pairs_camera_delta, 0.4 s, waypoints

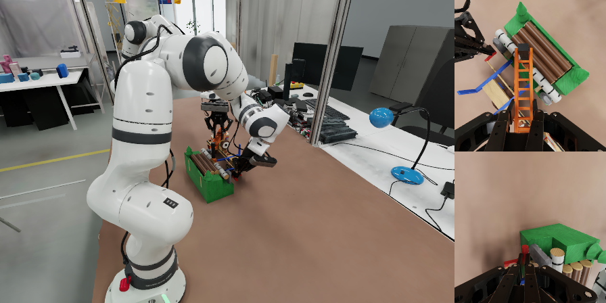R 41 100 1006, -47 73 49, -80 -12 -59, 7. L -43 -72 1090, -6 96 28, -98 -11 17, 31. Camera 716, 0 -85 -53

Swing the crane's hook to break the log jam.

R: position x=+0 y=+0 z=+0 rotation rx=+0.0 ry=+0.0 rz=+0.1 grip=-1 | L: position x=-3 y=-19 z=-5 rotation rx=-9.2 ry=+0.4 rz=+2.3 grip=-31
